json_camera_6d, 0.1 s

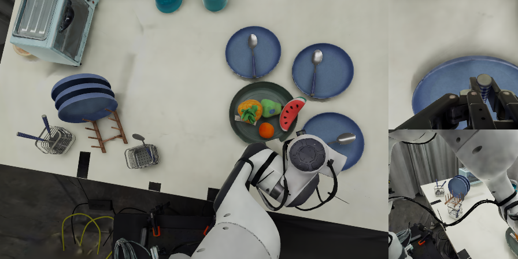R 383 69 792, 44 5 90, -26 -95 18, 15. Camera 926, -15 -12 -98
{"arm": {"position": [0.383, 0.069, 0.792], "rotation": [-0.861, 0.314, 0.401, -0.261, -0.948, 0.182], "gripper": 0.015}}

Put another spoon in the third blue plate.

{"arm": {"position": [0.396, 0.061, 0.808], "rotation": [-0.854, 0.309, 0.419, -0.264, -0.951, 0.164], "gripper": 0.000}}
